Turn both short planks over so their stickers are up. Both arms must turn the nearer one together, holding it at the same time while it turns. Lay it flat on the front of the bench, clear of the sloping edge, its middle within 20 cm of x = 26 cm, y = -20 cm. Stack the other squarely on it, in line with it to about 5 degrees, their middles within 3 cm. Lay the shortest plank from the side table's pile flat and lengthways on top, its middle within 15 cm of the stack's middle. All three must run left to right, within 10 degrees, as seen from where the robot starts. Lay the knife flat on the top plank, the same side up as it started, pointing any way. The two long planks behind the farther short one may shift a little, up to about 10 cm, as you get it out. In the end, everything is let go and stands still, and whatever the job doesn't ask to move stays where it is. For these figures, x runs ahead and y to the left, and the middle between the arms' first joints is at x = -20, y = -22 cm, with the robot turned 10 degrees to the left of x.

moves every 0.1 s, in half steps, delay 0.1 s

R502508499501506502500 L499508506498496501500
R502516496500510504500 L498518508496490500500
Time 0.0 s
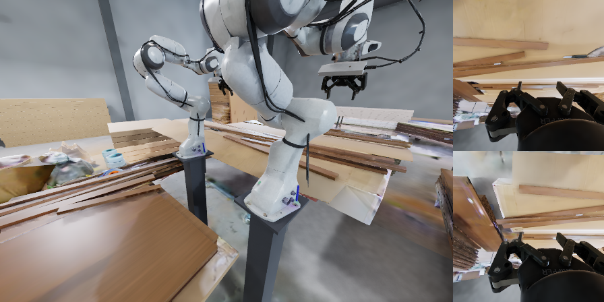C521 R629507424535588533434498575088e508462335 L506504569535588533435497576088e401461461

R507538493501524509500 L494540520491478501500
R513558487501534513500 L492560533487468501500
R520574483501544516500 L491574546482458502500
R525582480499550517500 L492584552480454503500
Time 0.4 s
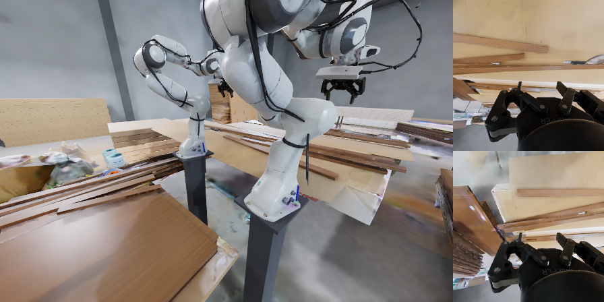C521 R629513423533590529445493583088e508460337 L504511571531590532427502568088e405458462

R526584482500552519500 L493586554480452503500
R526584482500554519500 L495586553480452503500
R527582483502554518495 L496586551480452503495
R527582483502554518495 L495586550479452501495
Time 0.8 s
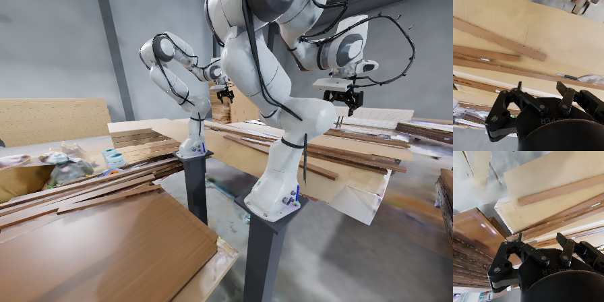C521 R631526420530593521469489594088e510455346 L502524578523593529413506548088e415450465

R526582482503552520494 L495586550479450501495
R526582482503552520500 L496584551479450501500
R526582482503552520500 L497582553479452501500
R526584484501554521500 L499580555479452501500
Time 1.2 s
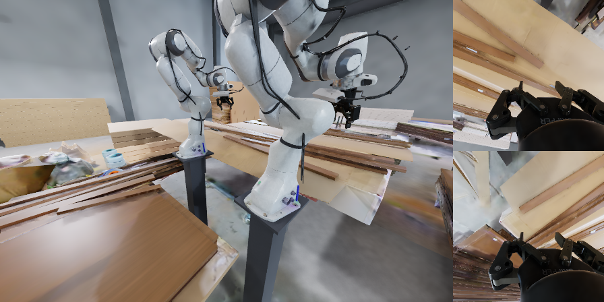C521 R634537418525595516491486599082e514449354 L500536583516596524404509528083e425443472

R526584484501554521500 L500578557478452502500
R526584484501554521500 L502580557478452502500
R526584484500552519500 L503580559478452502500
R528582485500552519500 L503582559479452501500
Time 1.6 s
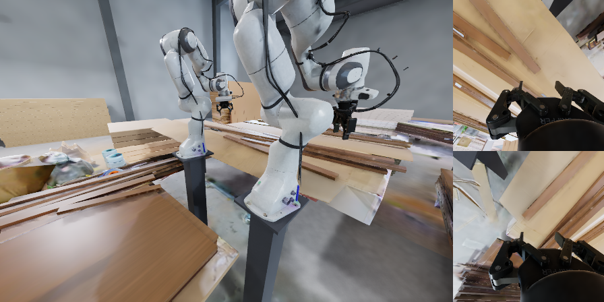C521 R635549415518598510519486597082e523442363 L498548589510598517401510503083e436437485

R529580487501552521495 L503584559479452501494
R530580488503552520495 L502584557479452501494
R533578489503552520494 L502584557479452501494
R533580489503552520500 L503584559479450501500
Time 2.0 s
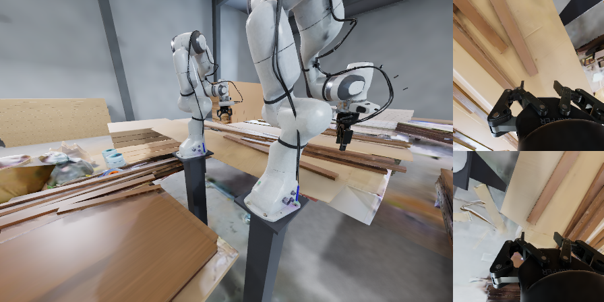C521 R637563412509599506547490587077e538436371 L497562596506600507403507476077e447435502

R531582490502552522500 L503586559479450501500
R532582492502552522500 L503586559478452499500
R531582493503548520500 L503586555481456500500
R530576496502542515500 L503580550486462499500
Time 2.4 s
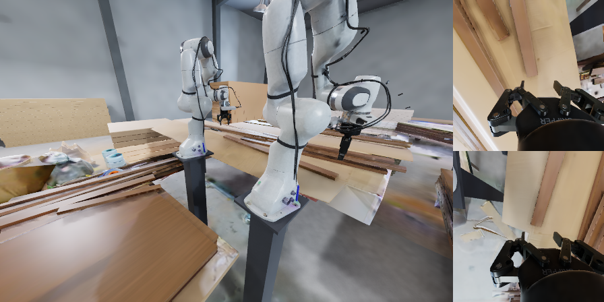C521 R639575410500600506569496573076e554435377 L496574601504600498412503453076e455437518

R525562499501534513500 L502564541490470499500
R520552502501524509500 L504554530493480500500
R518542503500516504500 L505542523496486498500
R517536504501512502500 L506534517498490497500
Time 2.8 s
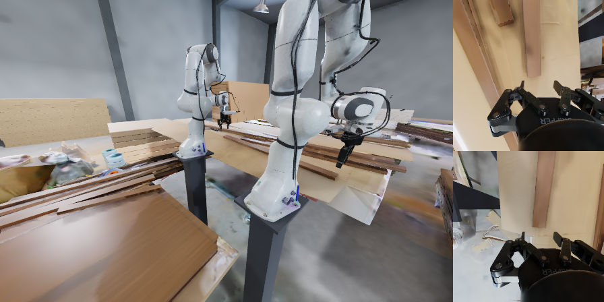C521 R641584409495600506577500563076e566435380 L496584605504600493417499444076e460440528

R512530504503510501500 L504528514499492498500
R512524504503508501500 L503524512499492498500
R511518503502506499500 L504518514501494497500
R512518504 L506518513501494497500
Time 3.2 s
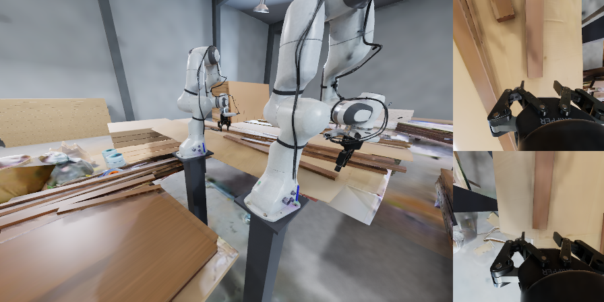C521 R641588409494600506579501561076e571436382 L496588605504600492418499442076e462442531

R512518504 L505520511
R510520505 L505520511
R510518505 L506518510
R509512506 L506512510
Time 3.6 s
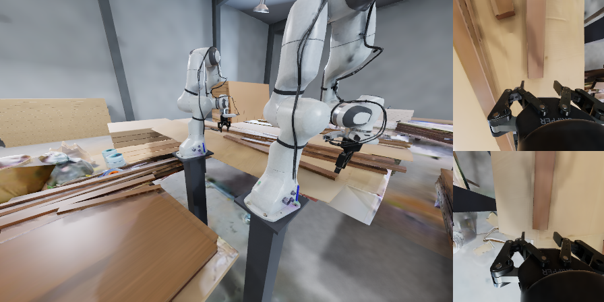C521 R641591409494600506579501561076e574437382 L496590605504600492419499442076e463443533

R509506506 L506508510
R510502505 L506504510
R510500505 L506502510
R510500505 L506502510
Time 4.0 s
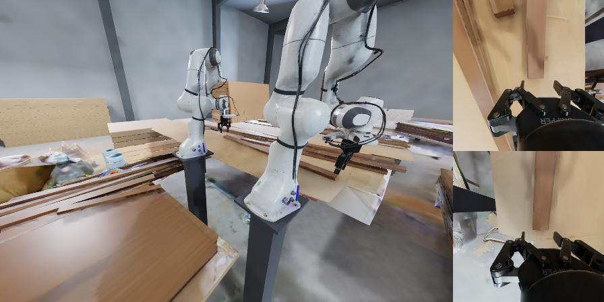C521 R641591409494600506579501561076e575437383 L496591605504600492419499441076e463443534

R507502503 L506502510
R506502501 L505502509
R503502498 L504502507
L502502503
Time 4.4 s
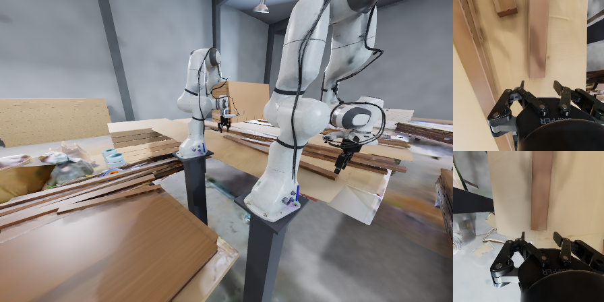C521 R642591410495600507580500560076e576437383 L496591606505600493420500440076e463443534

hold
hold
hold
hold
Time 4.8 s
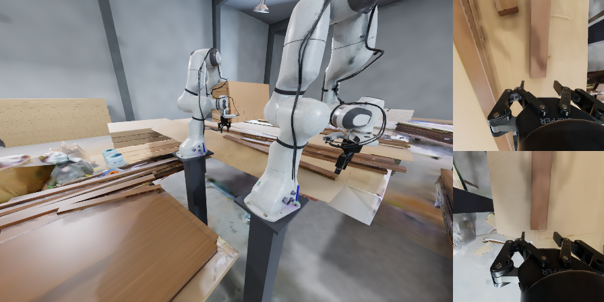C521 R642591410495600507580500560076e576437383 L497592607505600493420500440076e463444535

hold
R500504500504500495500 L500498496504500495500
R501506502508500490500 L499500494510500489500
R499516498512498485500 L495506489514500484500
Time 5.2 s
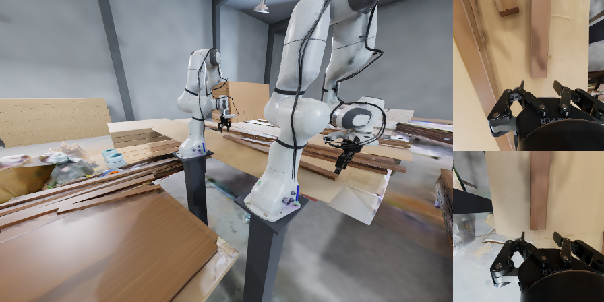C521 R643591410496600508581498559076e576438383 L497591607507600494420502440076e463444535

R494524494514496480500 L489510479516500481500
R490532492509494485500 L490518476510500487500
R489536493502494492500 L490522476506500494500
R491528494 L494514483
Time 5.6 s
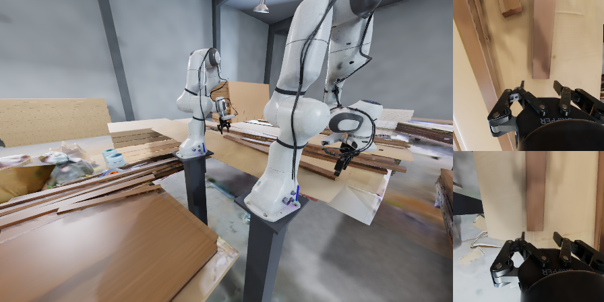C521 R644595411505599516580486558076e579439385 L497594607516599501421514441076e463444536

R495524496 L500518488
R499520498 L501520490
R503518501 L500522493
R504514500 L499518494
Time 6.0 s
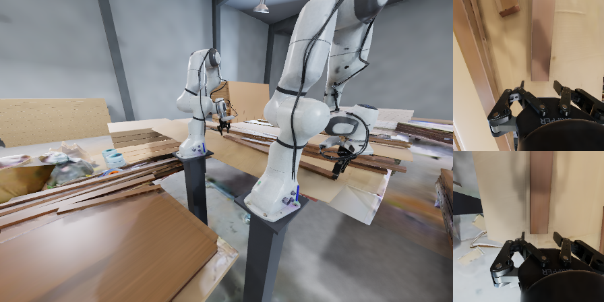C521 R643598411505599515580487558076e582440386 L497596606517599501421514440076e463444537

R504514500 L499518494
R504514500 L500518496
R504514500 L501516497
R504512500 L502514499
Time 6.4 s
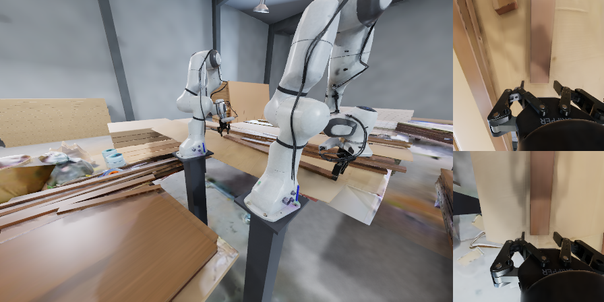C521 R643600411505599515580487558076e585441387 L497599605516599501421514440076e464446539

R504512500 L502512499
R504508500 L503508501
R503504501 L503506501
R502502499
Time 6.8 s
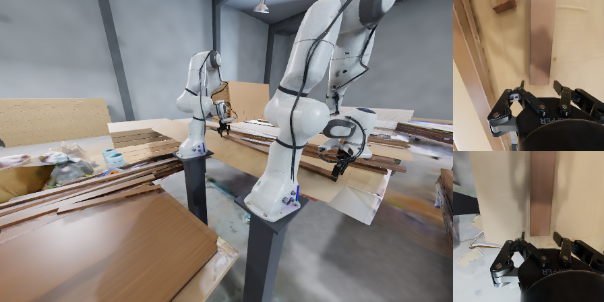C521 R643601411505599515580487558076e587442387 L497600605516599501421514440076e464446540

hold
hold
hold
hold
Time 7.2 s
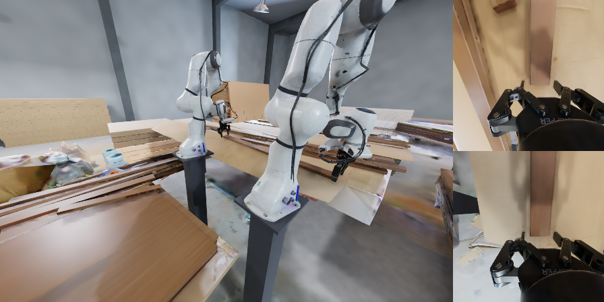C521 R643601411505599516580487559076e587442387 L498601605516599501421514440076e464446540

hold
hold
hold
hold
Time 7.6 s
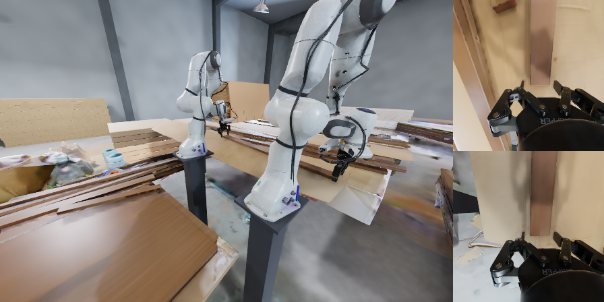C521 R643601411505599516579486560076e587442387 L498601605516599501421514441076e464447540

R500500500500500500460 L500500500500500500460
R500500500500500500460 L500498500500500500460
R500500500500500500460 L500500500500500500460
R500500500500500500461 L500500500500500500463
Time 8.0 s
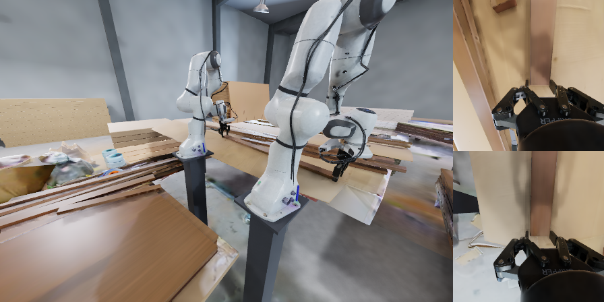C521 R643601411505599516579486560054e587442387 L498601605516599501421514441052e464447540

R502500499500500500471 L501500497500500500472
R502500499500500500471 L502500499500500500472
R502500499500500500471 L502500499500500500472
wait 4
R501492502504500502490 L502492499496502498490
R501484502508498505490 L502484499492502495490
R503460501521496511490 L504460495483504484490
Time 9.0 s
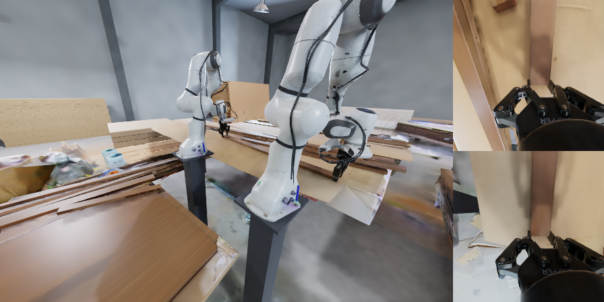C521 R643601411505599516579486560049e587442387 L498601605516599501421514440049e464447540

R502434503531494516490 L507434493475506475490
R505408504542492519490 L508410490471508464490
R507386503550492516490 L510388489470508459490
R506380501551490511490 L508380486474508455490
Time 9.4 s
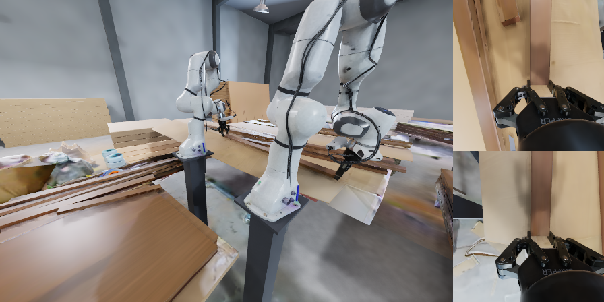C521 R644596411493594533579485560049e584440382 L500595604531594486421516441049e460446540

R506384499552490508490 L507380484479510454490
R506400499552490501490 L505394485485510453490
R507414500552488496490 L503408486488510451490
R507426500552488494490 L501420486493512450490
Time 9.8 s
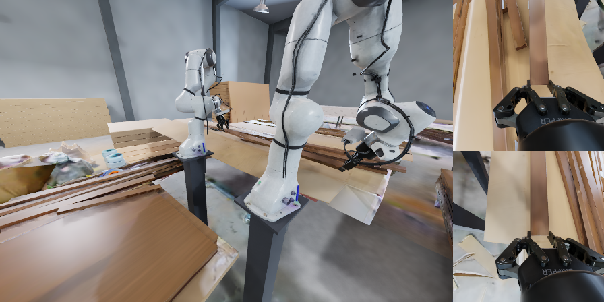C521 R646583411488582556576471558049e579438377 L502583601551582474424530443049e454444538

R508432502554486493490 L501426486495512449490
R508436502553484491490 L501430486495514449490
R509442504553482491490 L501434486495516449490
R510452505552480489490 L502446487497518450490
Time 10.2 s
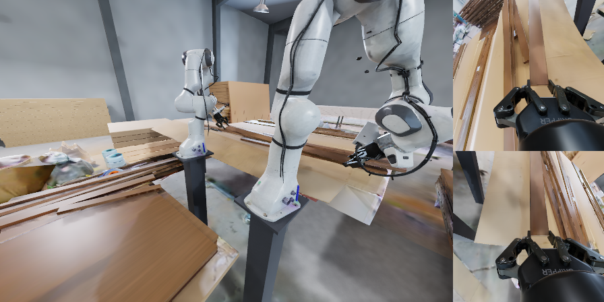C521 R647575409487566574569453554049e581439372 L503574599569566468430548447049e450444539

R511460507554480488490 L501456490499518449490
R511468507552478485490 L502468492504520449490
R510474505551478483490 L501474490505520447490
R509476504550478481490 L501476490506522449490
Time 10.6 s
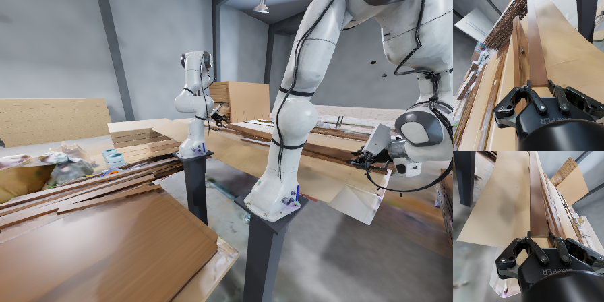C521 R648571409484548586558434548049e590443368 L505570597580548463440566455049e447447544

R509476504550476481490 L501476490508522448490
R508474502548476480490 L501476490509524450490
R508472502548474480490 L500474488510524452490
R504470500546472479490 L500476488510524452490
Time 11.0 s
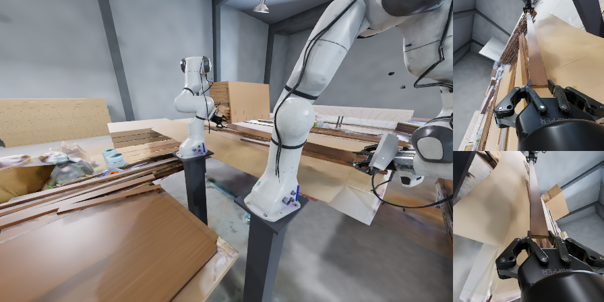C521 R651570409480530593543418536049e600450362 L506569595585530456454582467049e444453552

R501468497544470480490 L499476487511526453490
R499468494541466479490 L496476486512528455490
R496468493541464479490 L492474484513530457490
R496470493539464479490 L487474480514534458490
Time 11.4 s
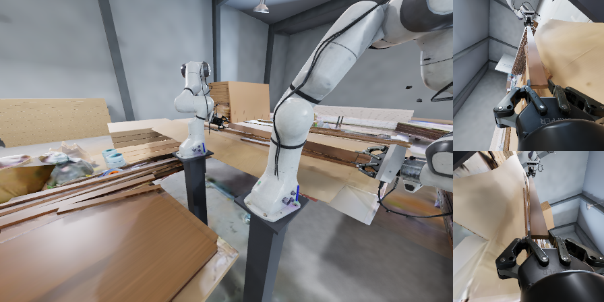C521 R653569408473517595528407525049e609457359 L508568594586516451470593478049e442459559

R493472493537462477490 L484474477515536460490
R492472491536462475490 L483476475518538461490
R490472492535460474490 L482478474519538462490
R489474490533460473490 L482482474520538464490
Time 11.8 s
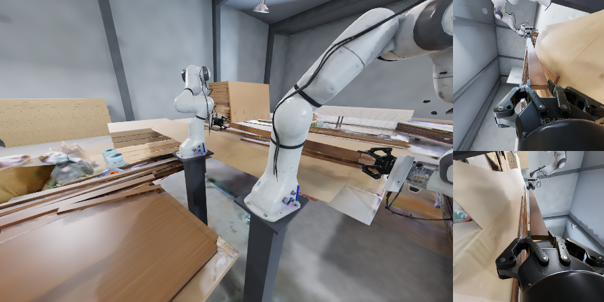C521 R654568407460505591506401509049e616466355 L509566593580505440491599495049e440467565

R489478490531460474490 L479486473521540466490
R488482491530458472490 L479490473522540468490
R488484491527458472490 L479492473523540469490
R487486490526458470490 L477496474526540470490
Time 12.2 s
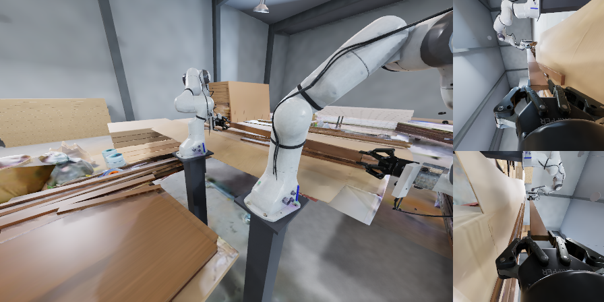C521 R655568406447502585487401494049e621473354 L510567591571501429509599511049e441472569

R487486490523458469490 L477496474527542472490
R487486490522458468490 L475498475528542473490
R488486488520458467490 L476498477529540475490
R488488488517460466490 L476498477531540478490
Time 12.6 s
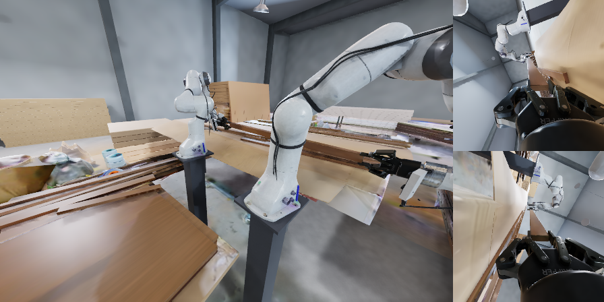C521 R656570405435506576468407480049e624478354 L510568590560504420528592526049e442475571

R489488486517460466490 L476498477532540480490
R489490486515460463490 L476500477534538484490
R490492487512460462490 L477502479537536484490
R491494489511462460490 L476504480540534485490
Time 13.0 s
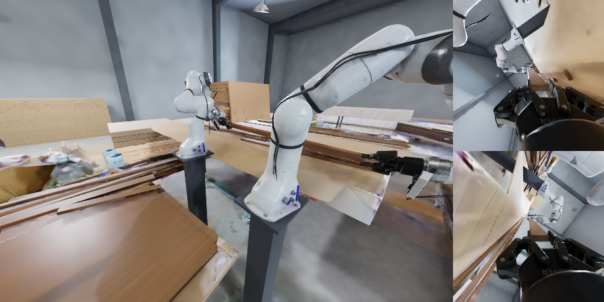C521 R658571404427515567452419466049e624479355 L511570588550513414545581538049e444476571

R491494489508464460490 L471502480544532487490
R488492488506466456490 L470498481545532489490
R487490487503468456490 L468494478549530491490
R486490485499470453490 L464498475550528493490
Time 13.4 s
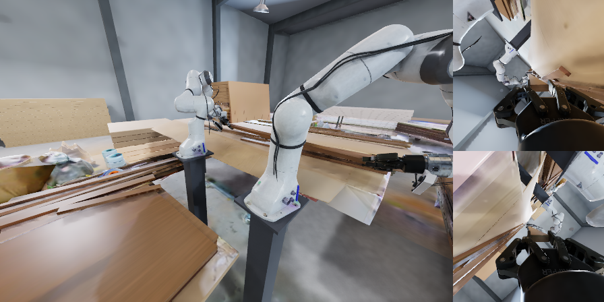C521 R660573404425525561441433455049e624478356 L513572589544523413558567547048e445474570

R482494483498472452490 L460504473552526494490
R479504480497474450490 L457512475553524495490
R475512482495476449490 L455520476555522497490
R474518481495478449490 L454526479556520499490
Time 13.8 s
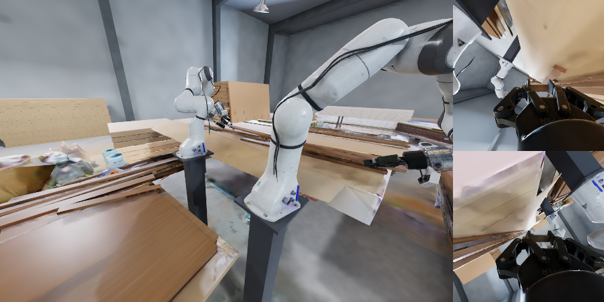C521 R663577404429544555429456445049e621471359 L515576588540542419569544557048e447466565

R472520482495480449490 L454528479556518499490
R472520482494484448490 L455528481556514499490
R472520482494486448490 L455528481557512498490
R471520480490488450490 L455526481555510501490
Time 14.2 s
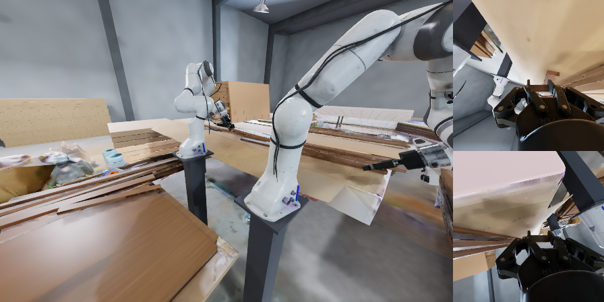C521 R665583403439559553424475440049e616465360 L515583588540558429575525562048e448460559

R471520480487490449490 L456524482555508501490
R472524482480490452490 L457526487554506511490
R473526483472492454490 L456532489554504519490
R473526483468494459490 L458530493550504523490
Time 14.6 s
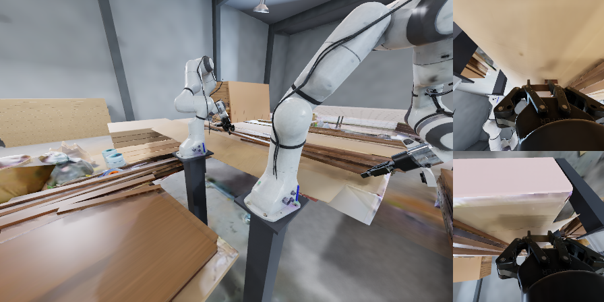C521 R665591402455575549422493438049e610458362 L514591588539574445577507563048e450453553

R473522483466496464490 L461524494543502525490
R473514483469496472490 L463516493536502525490
R473500486477496481490 L464502491526502519490
R474496488478496488490 L464496491519502519490
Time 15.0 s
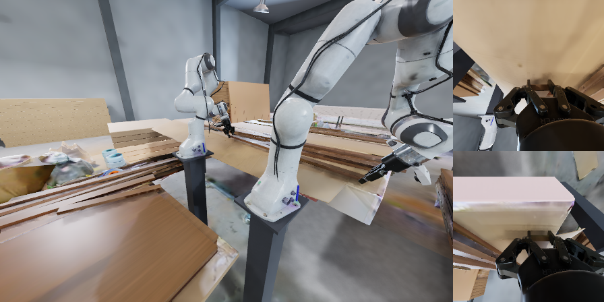C521 R666599402471587539421501438049e606453366 L513599588532587463577499564048e453450549

R474494488480496491490 L467494492516502518490
R475496490480496491490 L468496494516502518490
R476496491480496491490 L469498496517502520490
R500500500500500500490 L500500500500500500490
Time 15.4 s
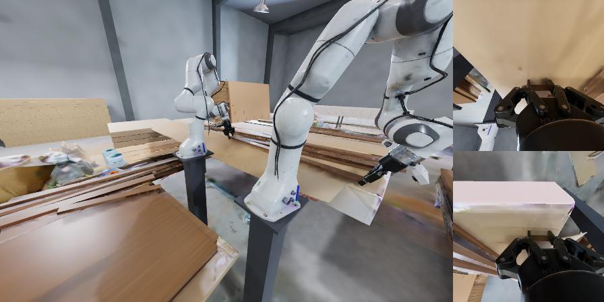C521 R666600401474589537422503438049e606453367 L513601588530590468577497564048e454450548

L500500500500500500490
hold
hold
hold
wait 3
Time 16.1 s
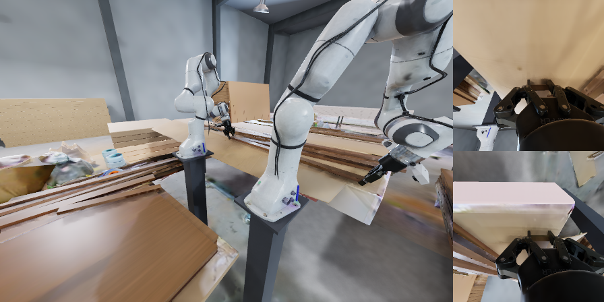C521 R666600401474589537422503438049e605453367 L514601588530590468577497564048e455450547

hold
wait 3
R497496499 L497498499
R497494499 L497494499
R492492495 L492492495
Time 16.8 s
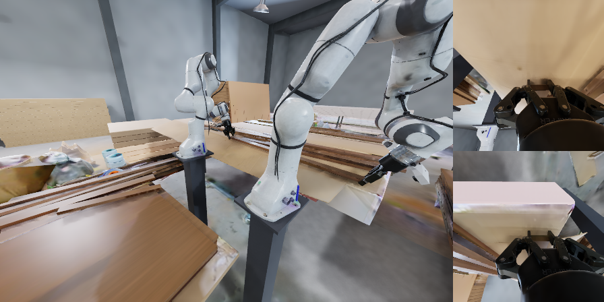C521 R666600401474589537422503438049e606453367 L514601588530590468577497564048e455450547

R488490491 L488490491
R488490491 L488490491
R484492489 L484492489
R483496487 L480494486
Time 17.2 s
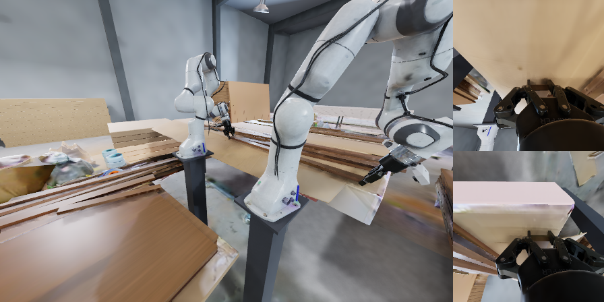C521 R666600401474589537422503438049e606453367 L513601588531589467577497564048e455450548

R484498489 L480496486
R484500489 L480498486
R484500489 L481496488
R484500489 L481496488
